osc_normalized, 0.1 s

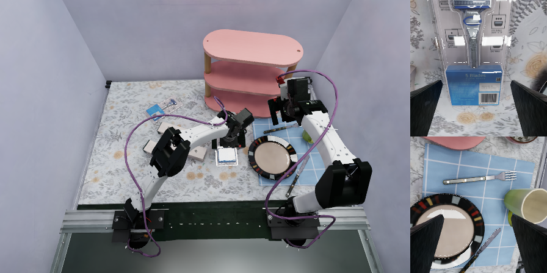R 365 -301 198, 65 -10 -76, 13 -96 24, 91. L 305 -64 45, 34 0 -94, 2 -100 1, 91. Camera -184 27 957, 51 1 -86, -1 -100 -2

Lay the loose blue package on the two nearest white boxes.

[0.000, 0.000, 0.000, 0.000, 0.000, 0.000, -0.99, 0.000, 0.000, -0.003, -0.004, 0.001, 0.002, -1.00]
